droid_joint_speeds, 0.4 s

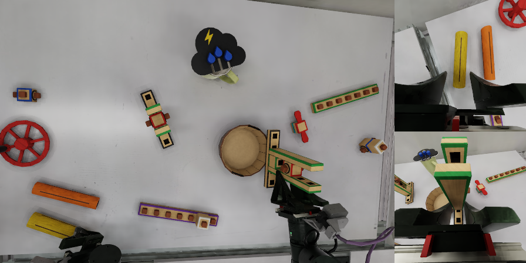R joints 48 79 24 42 43 17, 315 -118 125, 98 7 -19, 5 -99 -12, 31. L joints -5 40 19 -49 -47 -65, 133 400 55, 27 73 -63, 94 -35 0, 61. Camera 449 208 702, -5 -17 -98, 4 -99 16

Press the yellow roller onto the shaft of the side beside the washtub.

[-0.10, -0.10, 0.02, -0.43, -0.06, -0.08, 0.77, 0.33, 0.07, -0.22, 0.57, 0.14, 0.41, 0.29]
